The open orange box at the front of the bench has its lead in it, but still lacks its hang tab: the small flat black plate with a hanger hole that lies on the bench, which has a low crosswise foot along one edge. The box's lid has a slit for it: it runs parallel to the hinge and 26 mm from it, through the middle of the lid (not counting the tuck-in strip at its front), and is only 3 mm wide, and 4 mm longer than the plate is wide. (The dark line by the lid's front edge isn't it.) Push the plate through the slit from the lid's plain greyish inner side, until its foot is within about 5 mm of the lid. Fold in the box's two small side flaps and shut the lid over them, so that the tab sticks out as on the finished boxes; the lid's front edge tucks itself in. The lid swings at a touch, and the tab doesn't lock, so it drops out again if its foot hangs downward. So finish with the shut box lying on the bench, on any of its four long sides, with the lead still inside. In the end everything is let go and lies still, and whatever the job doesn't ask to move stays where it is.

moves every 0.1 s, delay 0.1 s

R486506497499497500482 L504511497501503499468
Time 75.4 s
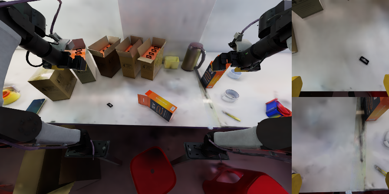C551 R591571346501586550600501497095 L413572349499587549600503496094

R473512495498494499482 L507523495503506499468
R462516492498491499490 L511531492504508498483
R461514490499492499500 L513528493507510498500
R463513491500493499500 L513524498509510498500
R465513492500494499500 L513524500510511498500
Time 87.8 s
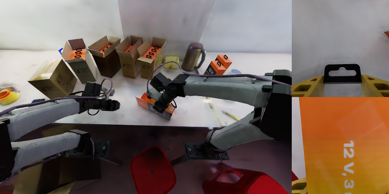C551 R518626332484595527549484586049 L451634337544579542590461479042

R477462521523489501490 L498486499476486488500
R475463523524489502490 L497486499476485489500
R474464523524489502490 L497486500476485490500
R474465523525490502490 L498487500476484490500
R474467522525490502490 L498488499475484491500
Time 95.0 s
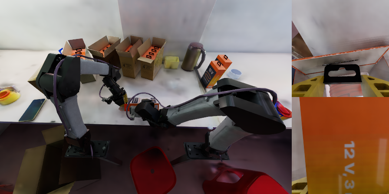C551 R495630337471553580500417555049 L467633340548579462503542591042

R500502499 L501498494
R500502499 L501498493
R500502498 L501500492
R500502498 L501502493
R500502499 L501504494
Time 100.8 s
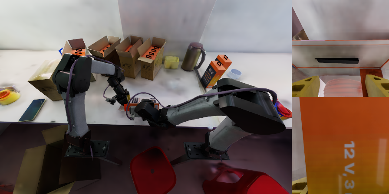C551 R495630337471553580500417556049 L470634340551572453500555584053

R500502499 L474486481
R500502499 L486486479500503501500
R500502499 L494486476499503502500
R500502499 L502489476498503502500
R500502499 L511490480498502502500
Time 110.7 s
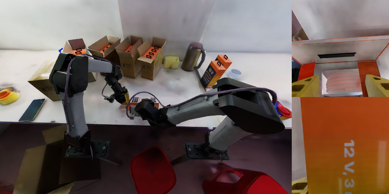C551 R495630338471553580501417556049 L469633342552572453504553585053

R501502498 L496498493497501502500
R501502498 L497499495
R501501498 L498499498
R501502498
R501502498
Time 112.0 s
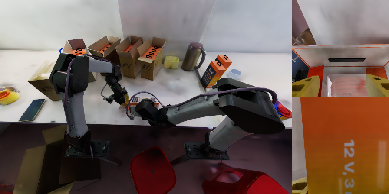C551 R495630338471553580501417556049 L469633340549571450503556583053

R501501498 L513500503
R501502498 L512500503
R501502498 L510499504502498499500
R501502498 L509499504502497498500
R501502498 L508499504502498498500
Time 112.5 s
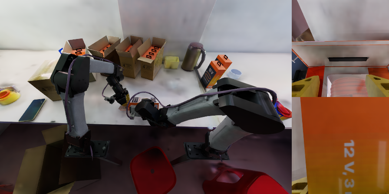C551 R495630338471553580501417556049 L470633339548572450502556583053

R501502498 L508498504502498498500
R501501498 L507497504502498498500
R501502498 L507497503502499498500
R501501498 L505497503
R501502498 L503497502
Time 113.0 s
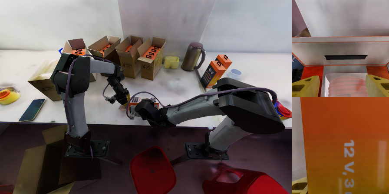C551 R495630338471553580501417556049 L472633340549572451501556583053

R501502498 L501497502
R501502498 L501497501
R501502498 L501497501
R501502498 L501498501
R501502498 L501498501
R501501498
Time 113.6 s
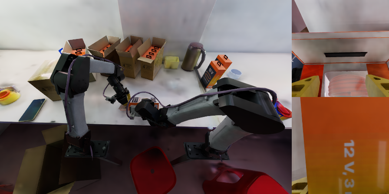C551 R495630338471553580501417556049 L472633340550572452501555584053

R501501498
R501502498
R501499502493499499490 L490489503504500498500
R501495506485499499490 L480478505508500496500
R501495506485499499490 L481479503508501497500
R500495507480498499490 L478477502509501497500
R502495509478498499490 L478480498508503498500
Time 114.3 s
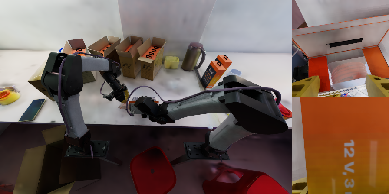C551 R495629340471562573501424565049 L469625344555574461502545589053

R501494512474498500490 L481480498509503498500
R502495513473498500490 L484479500511503498500
R502496513473499500490 L489480502511502498500
R502497514473499500490 L492482505511502498500
R502499514473500500490 L494488510512501498500
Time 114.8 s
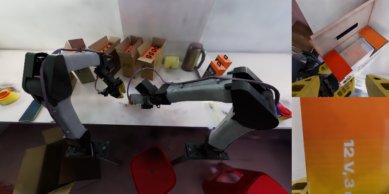C551 R494627346470583547500450587049 L465615345558577473506529596053

R502499515473500500490 L495491516513501498500
R502501515474500500490 L496496517515500497500
R503502515474500501490 L497499517517499497500
R503503515474500501490 L497503517518499497500
R503504515474499501490 L498507519517499497500
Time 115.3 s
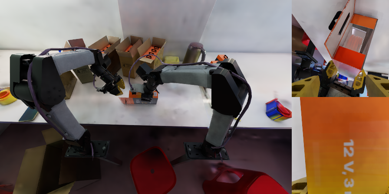C551 R494627353469594516502483599049 L465611348562577487506513599053

R503504510481499500490 L498515514513499498500
R503503505489499500490 L498521508509499499500
R503502503495499500490 L498521503506499500500
R503502503 L498518505505499501500
R504501504 L498514508505499501500
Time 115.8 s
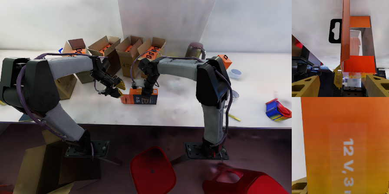C551 R494628355467594500501500600049 L465616349565576494505504600053

R504501505 L498514508504499501500
R504501504 L497515507503499501500
R503501504 L498515506
R503501503 L498516505
R502501503 L498515505
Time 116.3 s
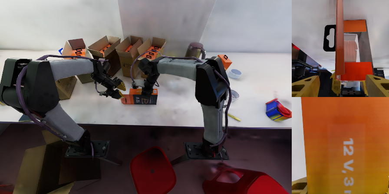C551 R494628355467594499501501600049 L466619350565576496504501600053

R502501502 L497513504
R502501502 L497511504
R502501502 L497511504
R502501502 L497511503
R502501502 L497511503
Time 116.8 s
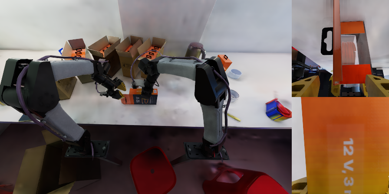C551 R494628355467594499501502600049 L466620350565576498504499600053

R502501502 L497510502
R502501502 L497509502
R502501502 L497506501
R502501502 L497504501
R502501502 L497502501
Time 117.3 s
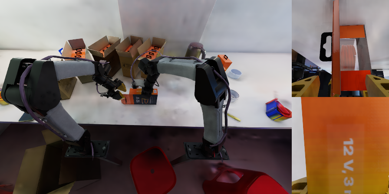C551 R494628355467594499501502600049 L466622350565576497504501600053

R502501502 L498501501
R502501502
R502501502
R502501502
R502501502
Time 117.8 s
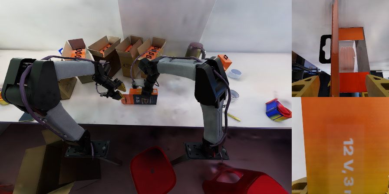C551 R494628355467594499501502600049 L465622351564577497504500600053

R502501502
R502501502 L495500505500499498500
R502501502 L490501510500497496500
R502501502 L490501516500497496500
R502501502 L495497519501498495500
R502501502 L506493522502500495500
R502501502 L511490523503501495500
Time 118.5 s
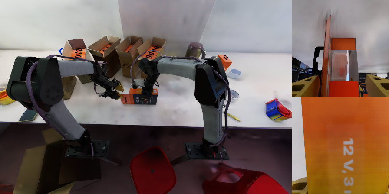C551 R494628355467594499501502600049 L461625356565576499500502600053

R502501502 L516490521502501496500
R502501502 L519491519502501496500
R502501502 L523491516501500496500
R502501502 L525492514501500497500
R502501502 L523491511500499497500
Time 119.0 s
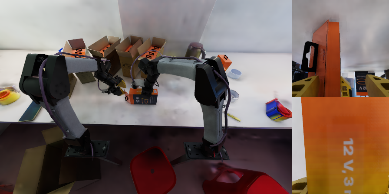C551 R494628355467594499501502600049 L465625362566576499501501600053

R502501502 L521492510500499497500
R502501502 L517492507500499497500
R502501502 L515493506
R502501502 L512493505
R502501502 L509493505
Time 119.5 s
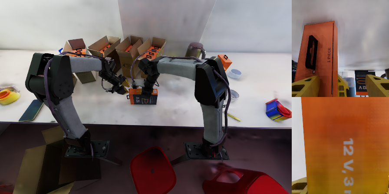C551 R494628355467594499501502600049 L470624363566575498501501600053

R502501502 L500493505
R502501502 L493493505
R502501502 L494493504
R502501502 L491491503
R502501502 L493490502
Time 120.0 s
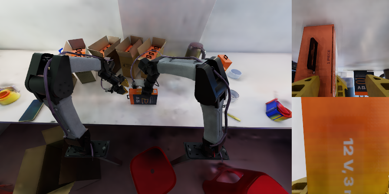C551 R494628355467594499501502600049 L468624364566575499500501600053

R502501502 L493489501
R502501502 L494488501501501497500
R502501502 L495488500501501497500
R502501502 L496488500501501497500
R502501502 L496487500501501497500
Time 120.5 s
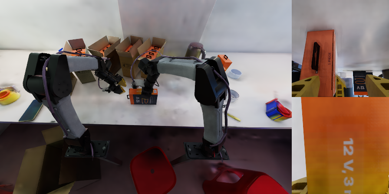C551 R494628355467594499501502600049 L463624364565576499500501600053

R502501502 L497486501501501497500
R502501502 L499487501501501497500
R502501502 L502488501501501497500
R502501502 L503489500501501497500
R502501502 L504490501501501497500
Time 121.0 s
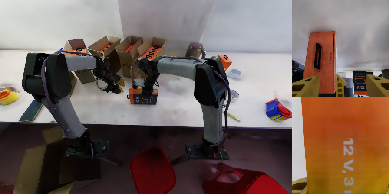C551 R494628355467594499501502600049 L462623364565576499500502600053

R502501502 L504490501501501496500
R502501502 L504489502501501496500
R502501502 L503491501501500497500
R502501502 L502494500
R502501502 L501497499
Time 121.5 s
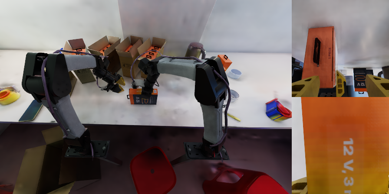C551 R494628355467594499501502600049 L463621364567574499501501600053

R502501502 L500498499
R502501502
R502501502
R502501502
R502501502
R502501502 L509501501
R502501502 L516503503
R502501502 L518505504
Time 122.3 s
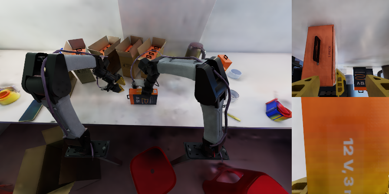C551 R494628355467594499501502600049 L463621365568573499500501600053

R502501502 L519507503
R502501502 L516508503
R502501502 L513509503
R502501502 L512509502
R502501502 L511509502
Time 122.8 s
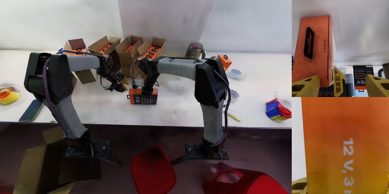C551 R494628355467594499501502600049 L469620365569573500500500600053

R502501502 L510509501
R502501502 L510510501
R502501502 L509510501
R502501502 L508510501
R502501502 L508510501
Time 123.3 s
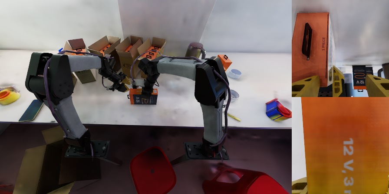C551 R494628355467594499501502600049 L471620366568573500499500600053

R502501502 L508509501
R502501502 L507509500
R502501502 L507509500
R501501502 L508509500
R501501502 L507508500
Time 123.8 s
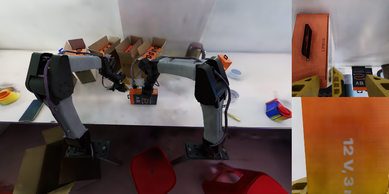C551 R495628355467594498501502600049 L472621366568574501499500600053

L506507500
R500501502 L505506499
R500501502 L505506499
R500501502 L505506499
R500501503 L494505499
R500501503 L483503499
R500501503 L473500498
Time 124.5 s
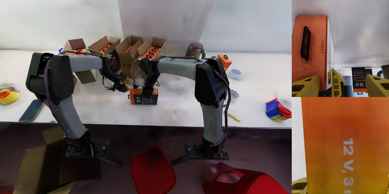C551 R495628355467594498501503600049 L472621366567574501500499600053

R500501503 L467496497
R501501503 L465494497
R501501503 L475493496
R501501503 L481490497
R501501503 L484490497
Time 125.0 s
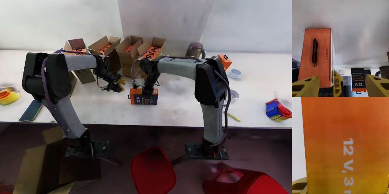C551 R495628355467594498501503600049 L462621365567574500499500600053

R501501503 L483489498
R501501503 L483490499
R500501503 L485490499
R500501503 L486490499
R500501503 L486490499
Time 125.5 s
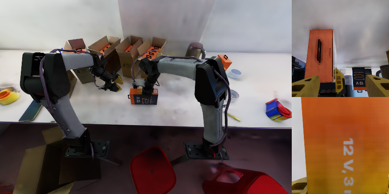C551 R495628355467594498501503600049 L459619365567574500500500600053

R500501502 L486491499
R500501503 L488492499
R500501503 L491493499
R500501503 L493494499
R500501502 L494494500
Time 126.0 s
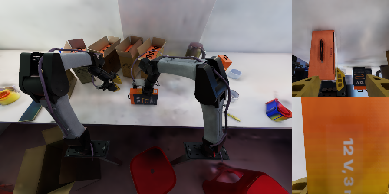C551 R495628355467594498501503600049 L457618365567574499501500600053

R500501502 L494494501
R500501502 L494494501
R500501503 L494495501
R500501503 L496498499
R500501502 L499500498
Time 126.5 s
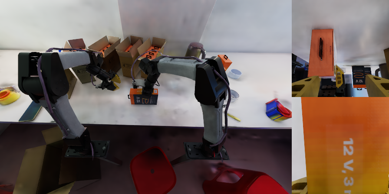C551 R495628355467594498501503600049 L455616365568574500500500600053

R500501503
R500501502
R500501503
R500501502
R500501503502500499532
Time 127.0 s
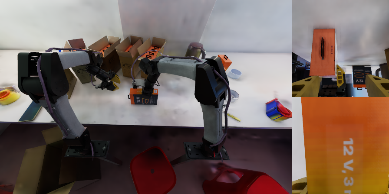C551 R495628355467594498501503600049 L455616365568574499500500600053

R500501503502500499532
R500500502502500499528
R497492502502500502500
R495486503503500504500
R494486503503499504500
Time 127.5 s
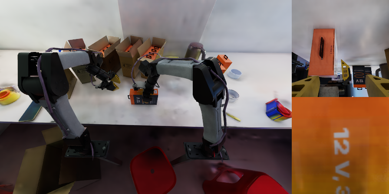C551 R497632355471596497502504600080 L455616365568574499500500600053

R494486503503499504500
R499475502503499504500
R504463502503499504500
R510454501503499504500
R514452499502499503500
R520456496
R524461495
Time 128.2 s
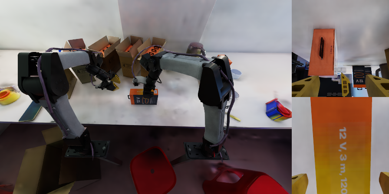C551 R499619356468595501502500600080 L455616365568574499500501600053

R526464492
R526465490
R519474492
R511483494
R505491496
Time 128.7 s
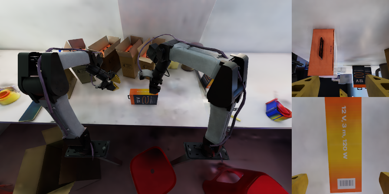C551 R506609354469595501503500600080 L455616365568574500500500600053

R502495497
R501495499
R501495500
R501495500
R501496501
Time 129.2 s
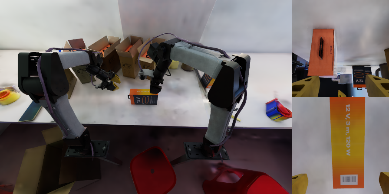C551 R507608353469595499501501600080 L455616365568574500500500600053

R500497500
R499498500
hold
hold
hold
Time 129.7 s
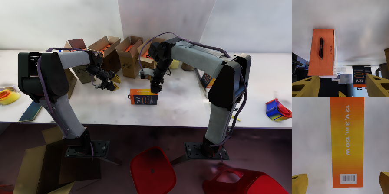C551 R507608353468595499501502600080 L455616365568574500500500600053

hold
hold
hold
hold
hold
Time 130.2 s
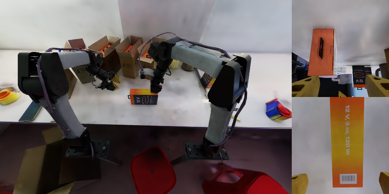C551 R507608353468595499501502600080 L455616365568574500500500600053

hold
hold
hold
hold
hold
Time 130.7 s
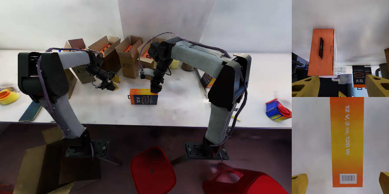C551 R507607353468595499501501600080 L455616365568574500500500600053

done
